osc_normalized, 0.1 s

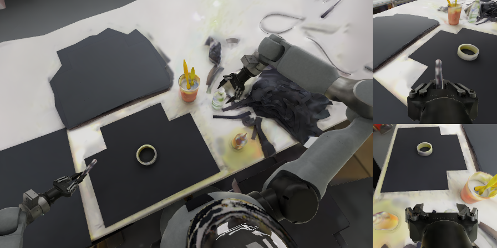R 458 -321 198, 3 56 -83, 100 -5 0, 85. L 404 399 111, 40 -65 -64, -85 -53 0, 18. Camera 99 31 1056, 33 -15 -93, -42 -91 0

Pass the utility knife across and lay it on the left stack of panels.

[0.019, -0.051, 0.001, -0.005, 0.002, -0.006, -0.77, 0.008, 0.087, -0.019, -0.006, -0.001, 0.042, 1.00]
